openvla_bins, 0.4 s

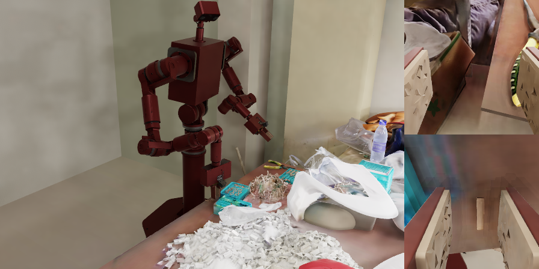R 59 257 1712, 1 94 34, -73 23 -64, 19. L 355 16 2122, 69 72 -7, -41 31 -86, 37. Base. Head -34 57. Camera 863, 0 -94 -34

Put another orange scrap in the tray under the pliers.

129 132 129 128 127 128 61 128 128 128 128 128 128 126 128 128 128 128 128
